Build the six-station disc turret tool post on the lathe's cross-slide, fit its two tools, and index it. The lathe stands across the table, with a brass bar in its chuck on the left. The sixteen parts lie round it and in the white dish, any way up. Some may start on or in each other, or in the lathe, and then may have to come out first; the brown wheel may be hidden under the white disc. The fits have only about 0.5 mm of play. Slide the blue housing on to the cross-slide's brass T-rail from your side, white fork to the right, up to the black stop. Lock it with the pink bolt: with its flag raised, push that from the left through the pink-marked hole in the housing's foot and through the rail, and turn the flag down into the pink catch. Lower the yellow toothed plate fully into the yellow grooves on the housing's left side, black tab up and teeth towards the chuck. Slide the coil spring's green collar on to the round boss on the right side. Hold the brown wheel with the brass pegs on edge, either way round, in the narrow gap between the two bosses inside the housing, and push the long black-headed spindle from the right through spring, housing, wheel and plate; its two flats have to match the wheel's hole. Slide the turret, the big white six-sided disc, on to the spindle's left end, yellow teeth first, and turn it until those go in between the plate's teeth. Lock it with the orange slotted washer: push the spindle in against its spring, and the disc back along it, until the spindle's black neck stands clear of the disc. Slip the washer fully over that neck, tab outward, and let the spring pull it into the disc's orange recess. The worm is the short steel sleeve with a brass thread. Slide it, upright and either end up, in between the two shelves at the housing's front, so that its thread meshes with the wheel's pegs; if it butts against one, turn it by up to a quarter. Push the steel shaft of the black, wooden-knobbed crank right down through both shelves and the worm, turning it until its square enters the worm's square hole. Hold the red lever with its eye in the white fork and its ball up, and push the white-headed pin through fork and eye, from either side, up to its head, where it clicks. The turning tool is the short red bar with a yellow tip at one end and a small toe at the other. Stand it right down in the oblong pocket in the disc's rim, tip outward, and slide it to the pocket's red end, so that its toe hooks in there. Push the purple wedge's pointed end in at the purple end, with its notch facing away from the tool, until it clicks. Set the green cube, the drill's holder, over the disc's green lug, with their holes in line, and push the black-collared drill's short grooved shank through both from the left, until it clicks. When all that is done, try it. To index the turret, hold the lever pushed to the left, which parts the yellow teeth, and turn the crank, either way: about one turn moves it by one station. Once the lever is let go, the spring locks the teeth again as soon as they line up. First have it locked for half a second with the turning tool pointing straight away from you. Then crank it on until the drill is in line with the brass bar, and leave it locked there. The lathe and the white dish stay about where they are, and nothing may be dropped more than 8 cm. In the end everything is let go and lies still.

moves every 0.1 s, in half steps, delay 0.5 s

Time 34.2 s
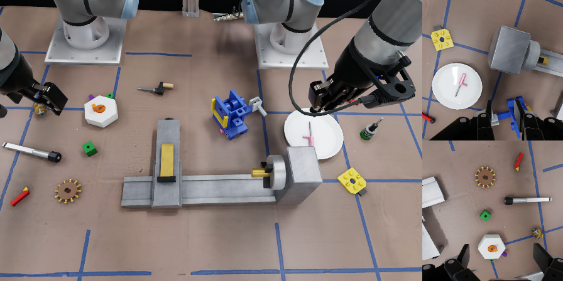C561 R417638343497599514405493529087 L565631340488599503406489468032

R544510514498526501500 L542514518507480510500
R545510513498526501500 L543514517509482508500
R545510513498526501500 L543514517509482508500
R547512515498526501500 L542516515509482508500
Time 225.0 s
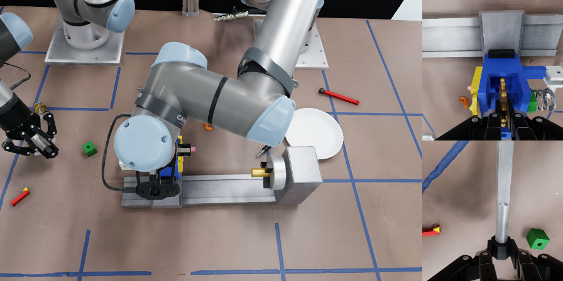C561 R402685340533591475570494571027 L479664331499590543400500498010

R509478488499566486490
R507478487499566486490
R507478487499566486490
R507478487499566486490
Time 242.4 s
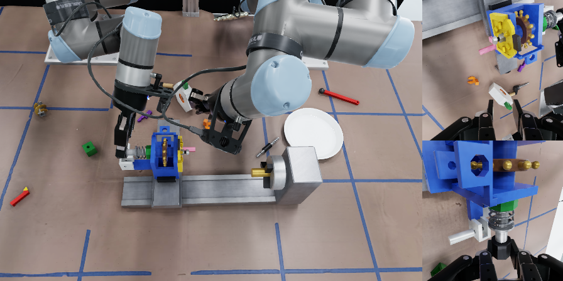C561 R453667332478577440503439420027 L503646349467584543412456518028

R507502500 L507500542489522529500
R504502499 L507500545488524530500
L504500535488520524500
R502502499500500500520 L501498537487522525500
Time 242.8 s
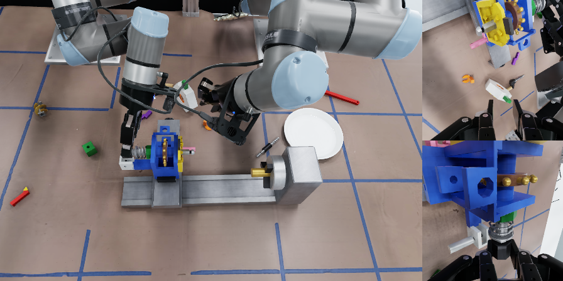C561 R456667332478575437503436423027 L505645355459580544420445525028

R502502499500500500520 L499498538484524525500
R502500499500500500520 L498498537484524525500
R500500500500500500520 L493498540480528526500
R500500500500500500520 L492500542475532527500
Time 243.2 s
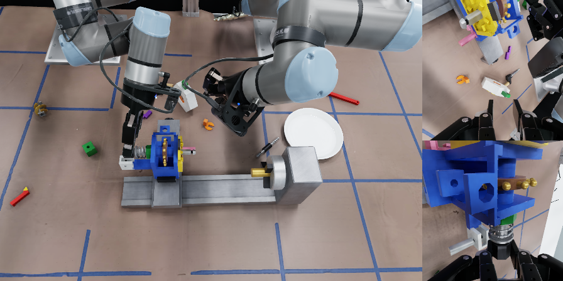C561 R457667332478575437503436423027 L506645360454577545430438535028

R500500500500500500506 L490500536477528523500
R498500501516502501500 L485500537473532524500
R497500502530502502500 L480500536470534523500
R497500502532502503500 L482500529473530518500
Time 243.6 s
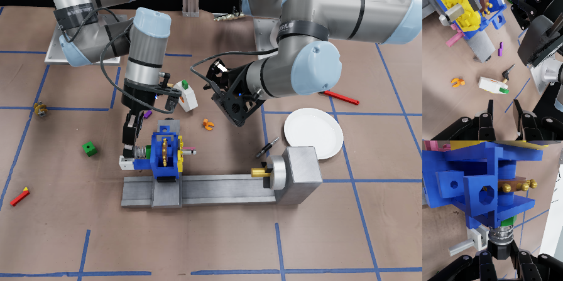C561 R457668332478575437503436423041 L506645364451575544440434545028

R497496502541502504500 L478502530469532519500
R497496502548502503500 L475502530466534518500
R497496502540500502500 L478502524471528515500
R497496502546500500500 L475504527468532514500
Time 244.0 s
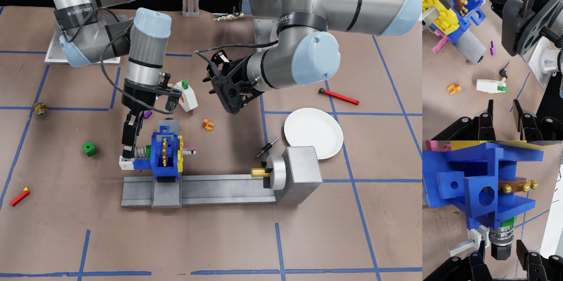C561 R457668332478577440503439421047 L504644369449575543454434559028

R498496504548500501500 L474506528465536514500
R498496501540500500500 L479506521473530511500
R500496503546500500500 L478508524470534510500
R498500504550500502500 L477512525469538509500
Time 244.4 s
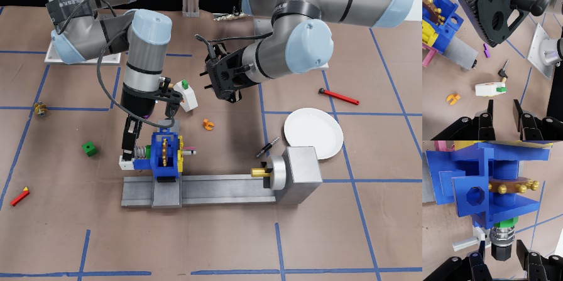C561 R457668332476586454503454412047 L502644372449576540468440573028

R498500504557500502500 L475516530465544507500
R498500504562500502500 L474520532462550506500
R498500504565500503500 L474524532460554503500
R498498504567500502500 L476526534460556500500
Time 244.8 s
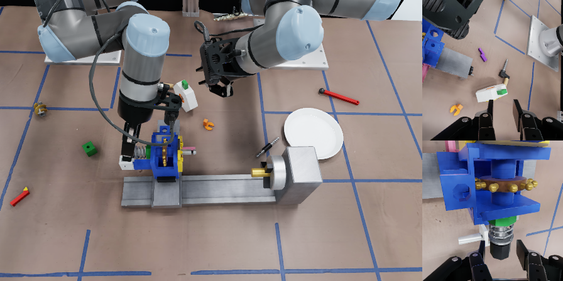C561 R457668332476592470503470405047 L499645375450578537481449584028

R498498504567500502500 L477530533460558498500
R499498506567500502500 L479532531464558495500
R500498503552500503500 L484526525472544496500
R500498503551500501500 L485528524474544492500
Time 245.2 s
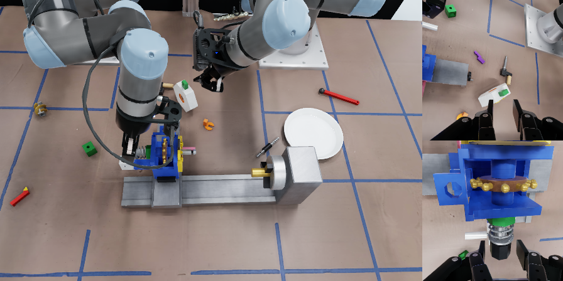C561 R456668332475597493503494400047 L496647379454582534499462592028

R500498503552500503500 L487530523474544492500
R500498503541500501500 L489526519480536493500
R500498503547500502500 L489530519477538490500
R498498504548500501500 L489532519476542488500
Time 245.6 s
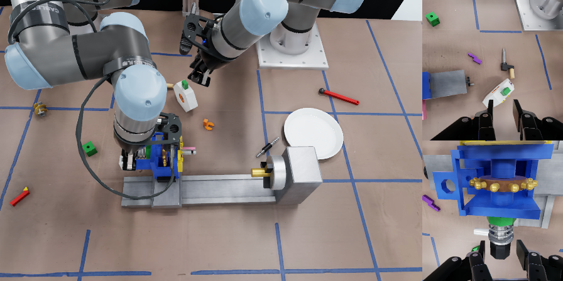C561 R456668332474595520503521402047 L494650382462588530521477595028

R500500503541500501500 L491530517480536490500
R500500503544500501500 L491532517479538489500
R500500503544500501500 L491532517480536487500
R498498501541500501500 L492532516480536487500
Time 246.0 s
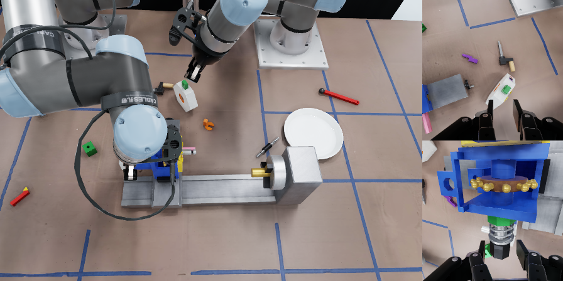C561 R457668333473589537503540408047 L493653385470592526536485592028

R498498501541500501500 L492532516480534487500
R498498501538500501500 L492530516481534489500
R498498501538500501500 L494528515481532489500
R498500501534500502500 L493526513484530489500
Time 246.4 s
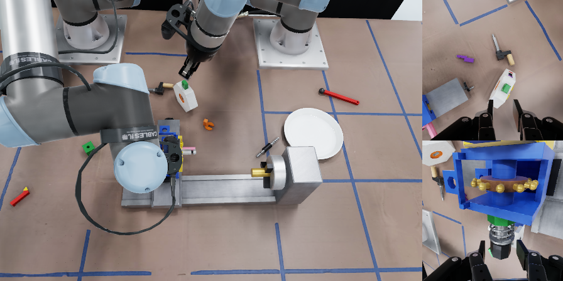C561 R457668333472580553503556417047 L491656387478595522550492586028

R498500501526500500500 L494524512485526491500
R498500501517500499500 L494524512488524491500
R498500501510500500500 L496522511488522491500
L495520509490520493500
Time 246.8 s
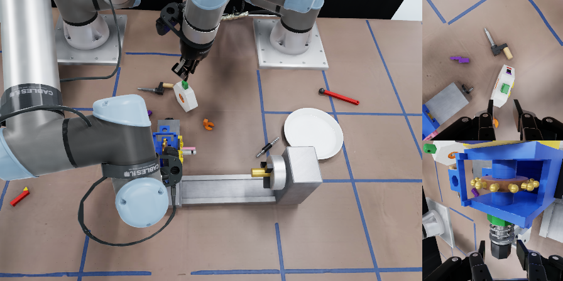C561 R456668333472570566503569428047 L491660389485598516561496579028

L496518508490518493500
L496518508491518495500
L496516508494514495500
R500500500500502500460 L498514507494514495500
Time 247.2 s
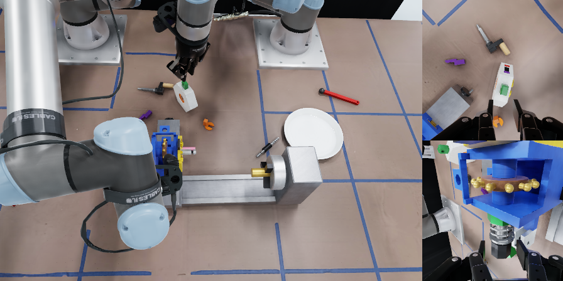C561 R456668333471563572503576435047 L490662390491599511569498572028

R500500500500502500460 L496512505495512496500
R500500500500500500460 L496512505495512496500
L496512505495510496500
R500500500500500500460 L496512505495510496500
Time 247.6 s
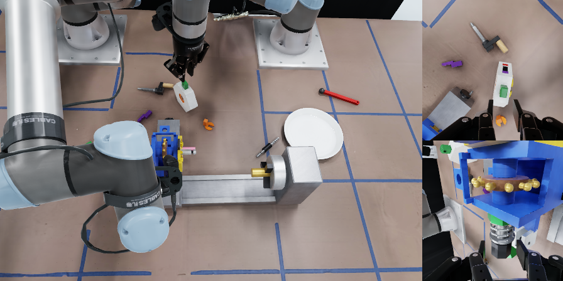C561 R456668333471562573503577436047 L490664391494600507574500567028

R500500500500500500473 L496512505495510496500
R500500500500500500473 L496512505495510496500
R500500500500500500473 L496510505495510496500
L498510504495508496500
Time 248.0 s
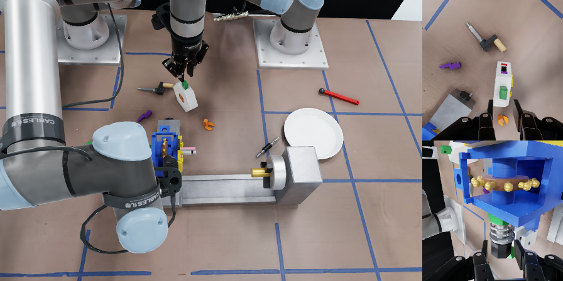C561 R456668333472562573503577436027 L489665392496600505578500563028

L498510504496508495500
L498512504496508495500
L498512507496508495500
L496510505496508498500
